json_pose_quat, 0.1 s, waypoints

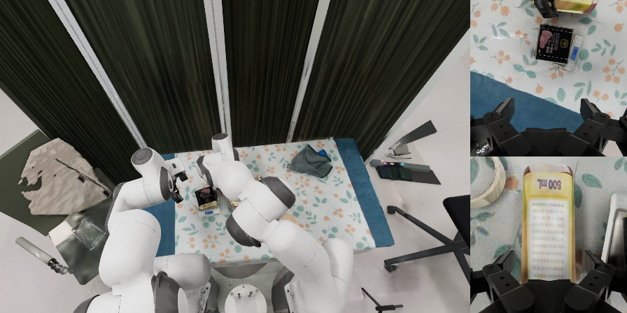R 440 84 27, -32 -13 -94, -39 92 1, 85. L 336 305 226, 9 -11 -99, -87 -50 -2, 85. Camera -116 24 1233, 53 3 -85, 3 -100 -2
{"right": {"position": [0.440, 0.084, 0.027], "rotation": [0.171, 0.198, -0.965, 0.031], "gripper": 0.085}, "left": {"position": [0.336, 0.305, 0.226], "rotation": [0.026, 0.863, -0.500, 0.068], "gripper": 0.085}}

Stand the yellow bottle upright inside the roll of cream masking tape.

{"right": {"position": [0.439, 0.084, 0.027], "rotation": [0.171, 0.201, -0.964, 0.034], "gripper": 0.045}, "left": {"rotation": [0.025, 0.861, -0.504, 0.069]}}
